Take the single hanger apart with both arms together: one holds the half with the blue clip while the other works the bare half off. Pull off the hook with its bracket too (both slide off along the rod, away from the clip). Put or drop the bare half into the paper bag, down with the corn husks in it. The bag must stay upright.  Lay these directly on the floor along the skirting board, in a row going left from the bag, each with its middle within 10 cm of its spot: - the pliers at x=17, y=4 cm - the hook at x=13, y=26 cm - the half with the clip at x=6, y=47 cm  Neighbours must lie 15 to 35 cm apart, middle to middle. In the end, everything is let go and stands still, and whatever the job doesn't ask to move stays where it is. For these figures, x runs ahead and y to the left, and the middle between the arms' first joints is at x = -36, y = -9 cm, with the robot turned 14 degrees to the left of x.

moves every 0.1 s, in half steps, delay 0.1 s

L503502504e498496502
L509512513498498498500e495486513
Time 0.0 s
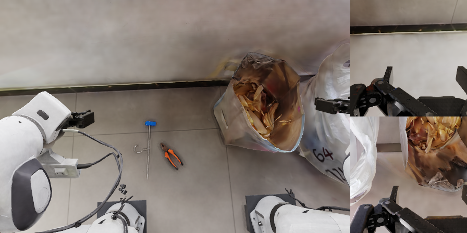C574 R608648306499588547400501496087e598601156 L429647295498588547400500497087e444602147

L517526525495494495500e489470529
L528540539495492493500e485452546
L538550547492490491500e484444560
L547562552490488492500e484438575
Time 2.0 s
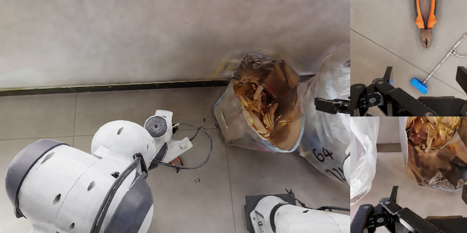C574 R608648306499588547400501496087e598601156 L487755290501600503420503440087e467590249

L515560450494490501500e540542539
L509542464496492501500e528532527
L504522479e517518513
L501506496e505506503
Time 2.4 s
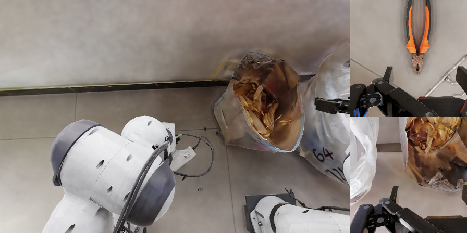C574 R608648306499588547400501496087e598601156 L489764282500600500423500436087e474596256

hold
hold
hold
hold
L507528493500500500480
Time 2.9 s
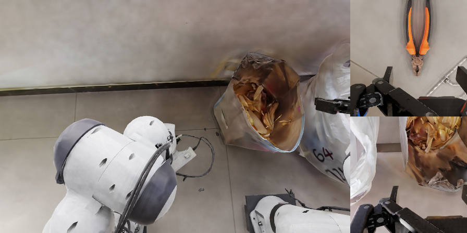C574 R608648306499588547400501496087e598601156 L489765282500600500423500436087e476599258

L512558487500500500480
L517580484500500500483
L511548494502498500492
L508532498
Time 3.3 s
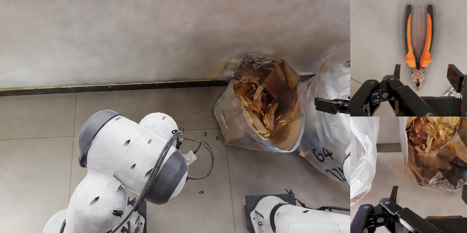C574 R608648306499588547400501496087e598601156 L492777279500600500423500436067e481608264

L504530497
L505548495
L506544499
L506528499
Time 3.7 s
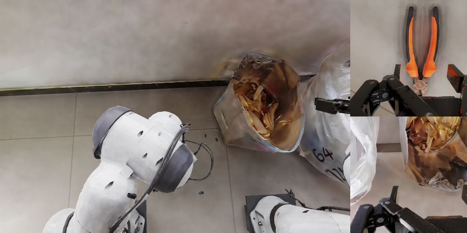C574 R608648306499588547400501496087e598601156 L492784279500600500423500436067e483615267

L502510500
L502512500
L500514500
L500520500
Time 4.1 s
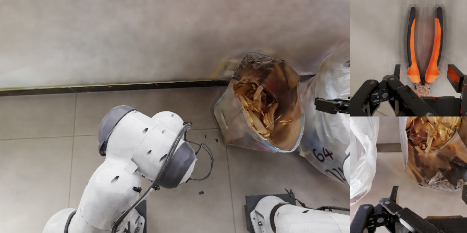C574 R608648306499588547400501496087e598601156 L492786278500600500424500436067e485619269

L500518500
L500516500
L500516500
L500512500
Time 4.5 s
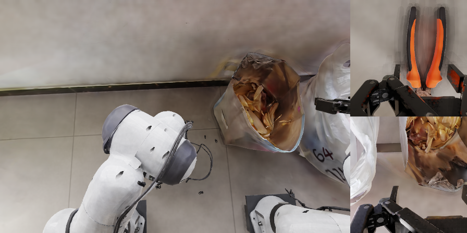C574 R608648306499588547400501496087e598601156 L492789278500600500424500436067e485622270

L500506502
hold
hold
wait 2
L500500500500502500460
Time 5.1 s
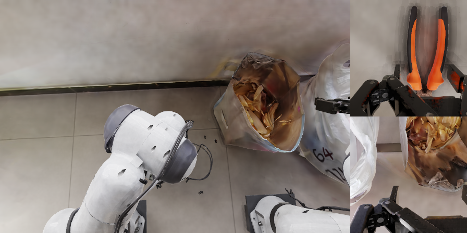C574 R608648306499588547400501496087e598601156 L492790278500600500424500435067e486623271

L500498500500502500460
L500498500500500500460
L500498500500500500460
L500500498500500500460
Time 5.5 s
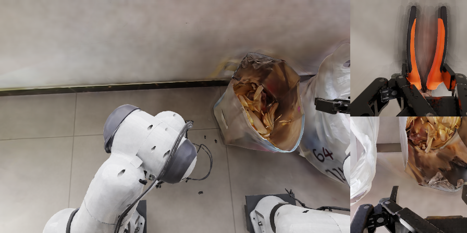C574 R608648306499588547400501496087e598601156 L492790278500600500423500436050e486623271

L500500500500500500460
L500500500500500500460
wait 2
L502460502
L503422505
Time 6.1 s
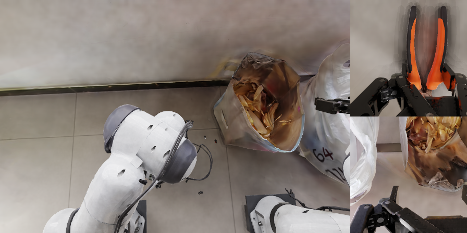C574 R608648306499588547400501496087e598601156 L493789279500600501423501436050e484618269

L509400523
L512412538
L508462531
L501494506
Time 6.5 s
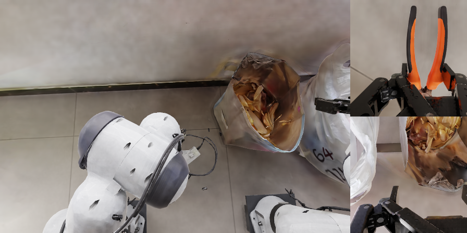C574 R608648306499588547400501496087e598601156 L495771285500600501423501436050e480605261

L496508493
hold
L500496502
hold
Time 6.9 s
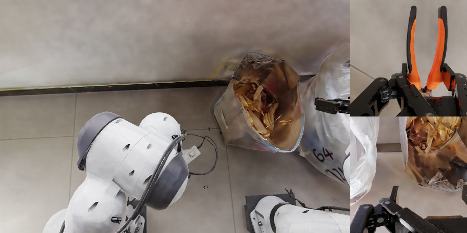C574 R608648306499588547400501496087e598601156 L495772284500600501423500436050e480605261

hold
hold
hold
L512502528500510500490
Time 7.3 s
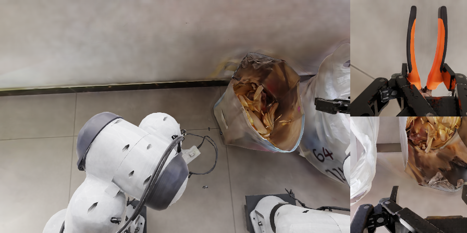C574 R608648306499588547400501496087e598601156 L494772284500600500423500436050e480605261

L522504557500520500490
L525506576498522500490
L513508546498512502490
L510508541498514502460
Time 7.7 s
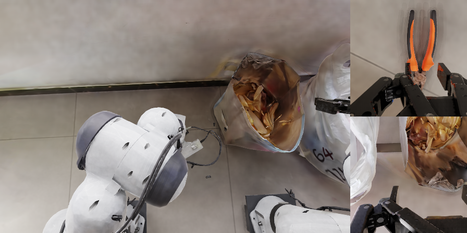C574 R608648306499588547400501496087e598601156 L499772296500600500416500446033e479606262

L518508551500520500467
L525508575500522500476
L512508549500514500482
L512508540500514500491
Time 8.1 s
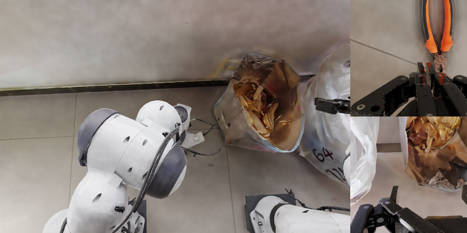C574 R608648306499588547400501496087e598601156 L502773307500600500409500458000e479608265

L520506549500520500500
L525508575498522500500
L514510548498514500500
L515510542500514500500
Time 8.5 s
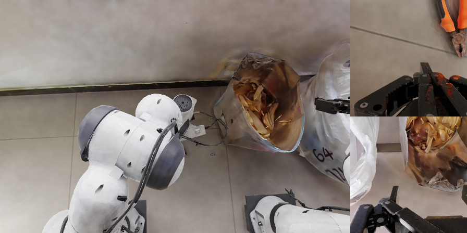C574 R608648306499588547400501496087e598601156 L506773318500600500405500470000e478612268

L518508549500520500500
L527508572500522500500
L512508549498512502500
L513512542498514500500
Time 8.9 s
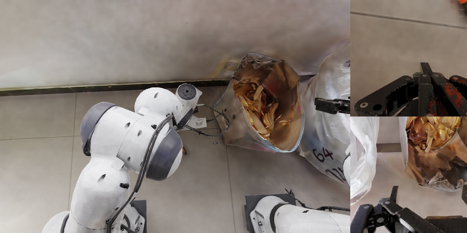C574 R608648306499588547400501496087e598601156 L510774329500600501402500482000e477616272

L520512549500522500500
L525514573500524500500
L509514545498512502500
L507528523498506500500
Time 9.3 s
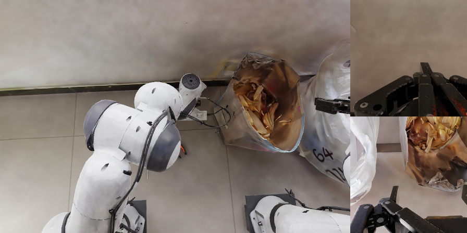C574 R608648306499588547400501496087e598601156 L514775338500600501400500495000e476622275

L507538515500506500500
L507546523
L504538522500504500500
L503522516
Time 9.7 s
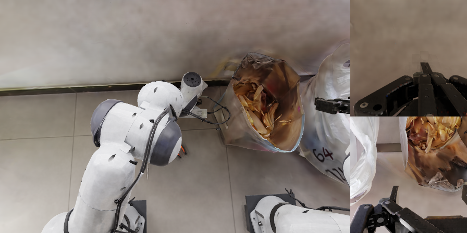C574 R608648306499588547400501496087e598601156 L516783342500600500400500499000e477629278

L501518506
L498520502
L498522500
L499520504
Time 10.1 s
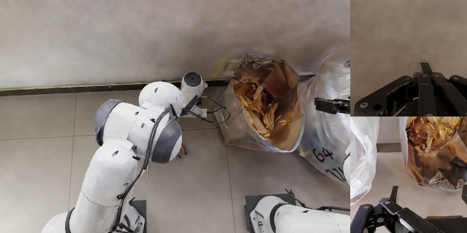C574 R608648306499588547400501496087e598601156 L516786343500600500400500499000e477633280

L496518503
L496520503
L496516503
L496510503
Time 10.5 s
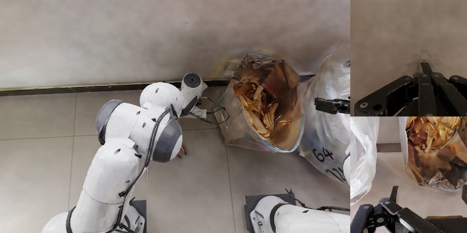C574 R608648306499588547400501496087e598601156 L516788343500600500400500499000e477635280

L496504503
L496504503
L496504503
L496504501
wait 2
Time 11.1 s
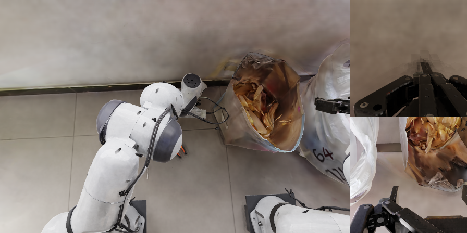C574 R608648306499588547400501496087e598601156 L516789343500600500400500500000e477636280

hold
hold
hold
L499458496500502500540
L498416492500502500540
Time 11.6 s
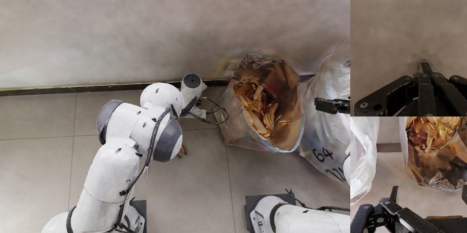C574 R608648306499588547400501496087e598601156 L516788343500600500400500500002e477632279

L487412466500490500540
L476444440498478500540
L480486443500482500540
L481492447502484500539
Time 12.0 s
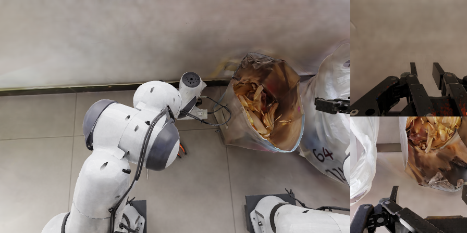C574 R608648306499588547400501496087e598601156 L513775336500600500400500491032e475620275

L480486443500478500531
L474488432500478500522
L475492434500478500514
L475492434500476500505
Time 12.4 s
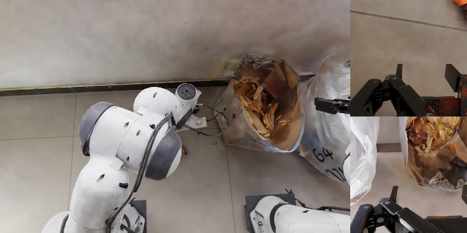C574 R608648306499588547400501496087e598601156 L508773323500600500403500474068e477613270

L475490436500478500500
L473488434502478500500
L475490436500478500500
L477492437500480500500
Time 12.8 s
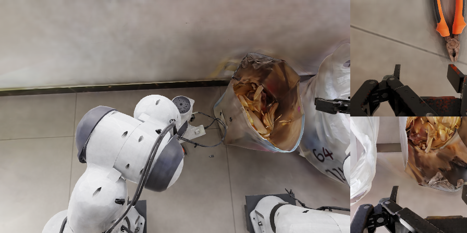C574 R608648306499588547400501496087e598601156 L503772310500600500409500458067e478609266

L486494462500488500500
L488494472500490500500
L488494472500488500500
L485494466500490500500
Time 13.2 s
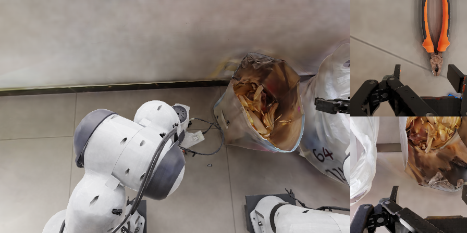C574 R608648306499588547400501496087e598601156 L500771303500600500414499450067e478606263

L490494471502492500500
L492496481500494500500
L493496485500494500500
L493496485
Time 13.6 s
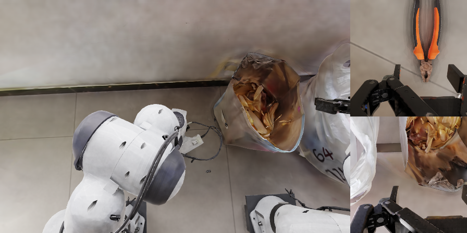C574 R608648306499588547400501496087e598601156 L499771299500600500416500446067e478605262

L495496483500496500500
L495498483500494500500
L497496484
L498496490
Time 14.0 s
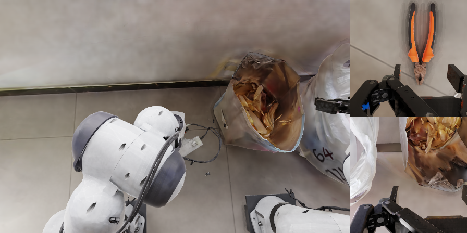C574 R608648306499588547400501496087e598601156 L497771296500600500418500443067e478604261

L499496496
hold
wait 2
L501528494
L504554491
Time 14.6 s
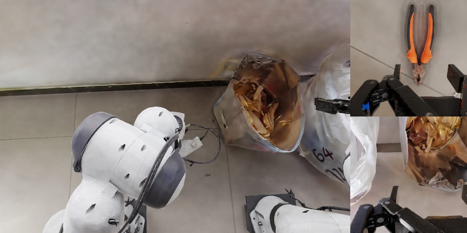C574 R608648306499588547400501496087e598601156 L497771295500600500418500443067e479605262

L507566493500502500500
L506554499
L504534501
L502528502
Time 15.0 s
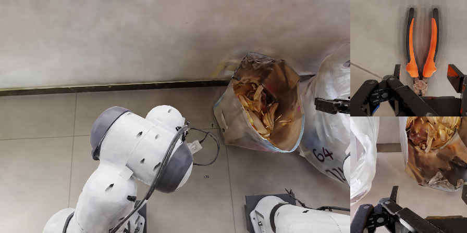C574 R608648306499588547400501496087e598601156 L498782294499600500417499444067e483614267

L502528500
L502520500
L500516500
L500514500
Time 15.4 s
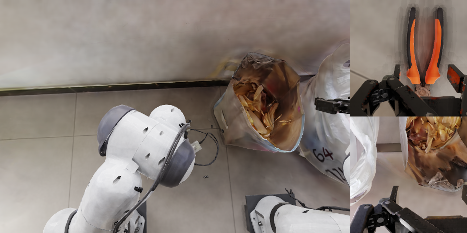C574 R608648306499588547400501496087e598601156 L498786294499600500417499444067e484619269

L500516502
L500516502
L500516502
L500510500
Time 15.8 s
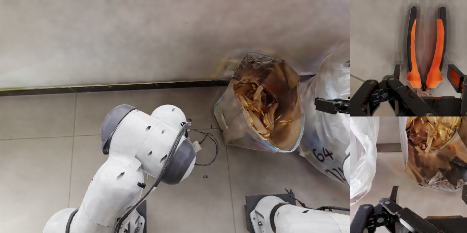C574 R608648306499588547400501496087e598601156 L498790294499600500417499444067e485621270

L502504500
hold
hold
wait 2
L500500500500502500460
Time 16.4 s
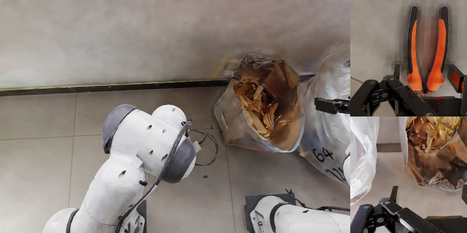C574 R608648306499588547400501496087e598601156 L498790294499600500417500444067e485622271

L500498500500502500460
L500498500500500500460
L500498500500500500460
L500500500500500500460
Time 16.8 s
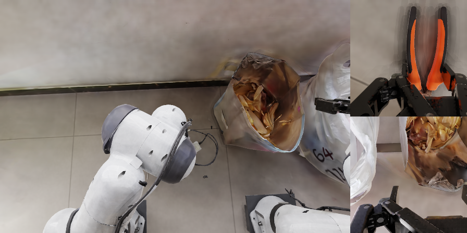C574 R608648306499588547400501496087e598601156 L498790294499600500417500444050e485622271

L500498500500500500460
L500498500500500500460
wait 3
L500462502
L501422504
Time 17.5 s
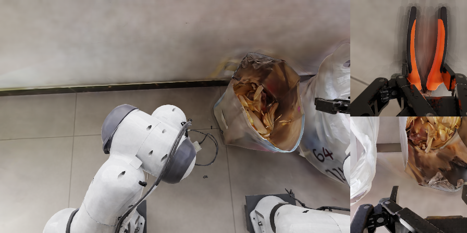C574 R608648306499588547400501496087e598601156 L498789294500600500417500444050e484618269

L507402523
L512414540
L509464533
L502496510
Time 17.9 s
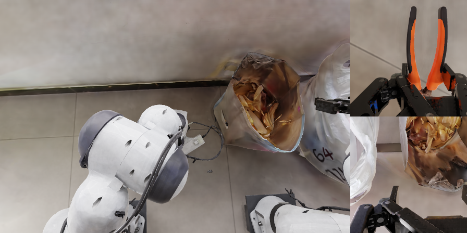C574 R608648306499588547400501496087e598601156 L501771300500600500417500444050e480607263

L497510495
L500504502
L501498504
hold
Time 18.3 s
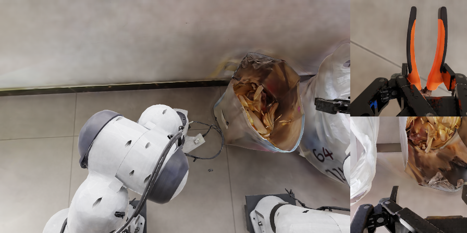C574 R608648306499588547400501496087e598601156 L500772300500600500417500444050e480606263

hold
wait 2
L510502529500510500490
L519504555500520500490
L525506573500522500490
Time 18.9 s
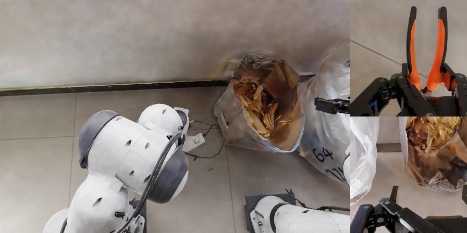C574 R608648306499588547400501496087e598601156 L502772305500600501413500450050e480608264

L522510569498522500490
L523508565500522500490
L525508566500520498490
L525506566500520498490
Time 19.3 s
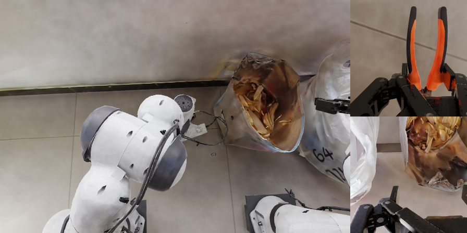C574 R608648306499588547400501496087e598601156 L507773319499600501406500465050e479612268

L523508565498522498490
L524508567498522500490
L525512564498522500490
L525516566500524500490
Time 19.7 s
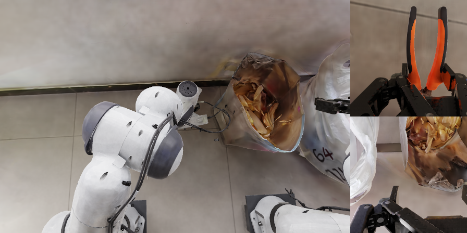C574 R608648306499588547400501496087e598601156 L511775332499600501402499481050e477618273

L524518558500522498490
L516530540498512498490
L508538521498506498490
L507540515
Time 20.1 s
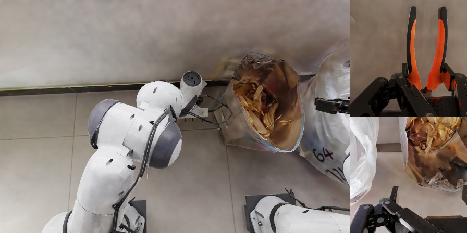C574 R608648306499588547400501496087e598601156 L514780341500600500400500492050e477626277

L509530515
L507518513500502500490
L503516505
L502516502
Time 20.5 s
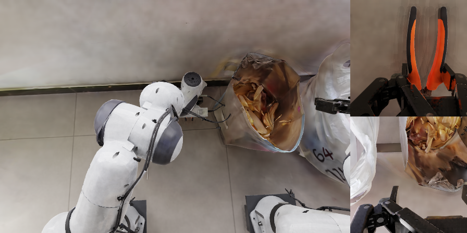C574 R608648306499588547400501496087e598601156 L515785343500600500400500493050e478632279

L502516502
L502516502
L500516502
L500516502
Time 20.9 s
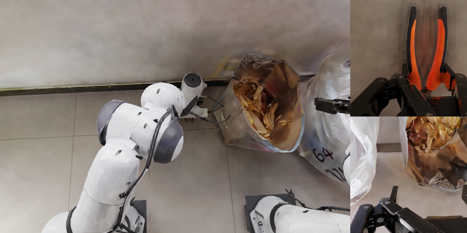C574 R608648306499588547400501496087e598601156 L516788343500600500400500493050e478634280

L501508504
L501502504
hold
hold
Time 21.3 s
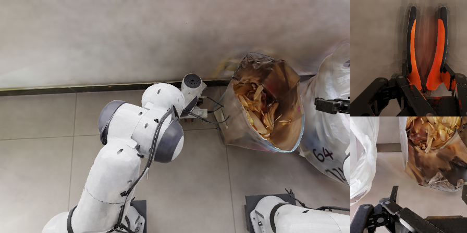C574 R608648306499588547400501496087e598601156 L515789343500600500400500493050e478636280

hold
hold
L500500500500500500518
L500500500500500500518
L500500500500500500518
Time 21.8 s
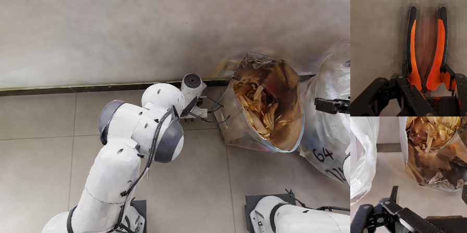C574 R608648306499588547400501496087e598601156 L515789343500600500400500493056e478636280

L500500500500500500512
hold
hold
hold
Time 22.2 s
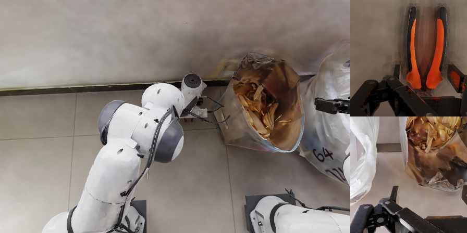C574 R608648306499588547400501496087e598601156 L516789343500600500400500493068e477632279

L497454496
L493408493
L467408480
L446448466500502500500
L439488459
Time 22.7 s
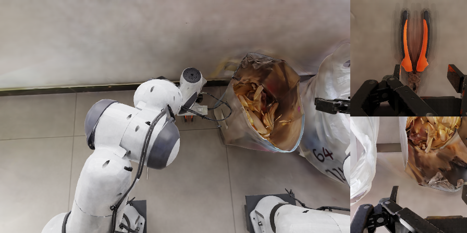C574 R608648306499588547400501496087e598601156 L510774340499600500400499494068e474621276

L467494476
L467484478500502500500
L456490474498504500500
L433496460
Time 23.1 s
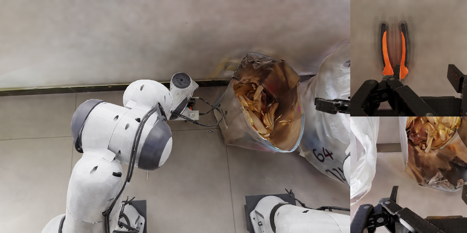C574 R608648306499588547400501496087e598601156 L501773334499600500400499495068e470616275

L455494476
L462492475502502498500
L459494469
L435492462500504500500
